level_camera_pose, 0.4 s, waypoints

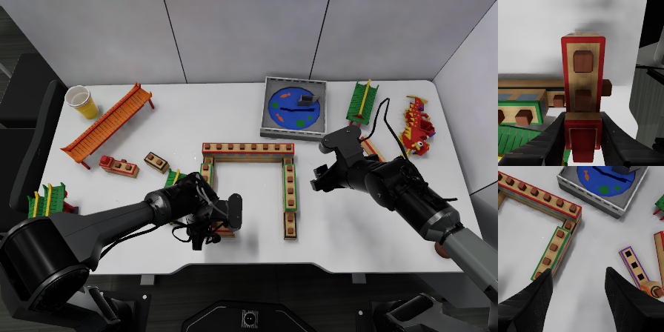R 165 649 295, -22 85 49, 91 0 41, 51. L -130 767 202, -12 99 1, -2 0 -100, 31. Camera 852, -2 91 42, 100 2 0
R541662324478585549591500541051 L468692301488599501498500400031

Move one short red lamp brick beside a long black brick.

R541662324478585548591500541052 L467694300489599501499501400000
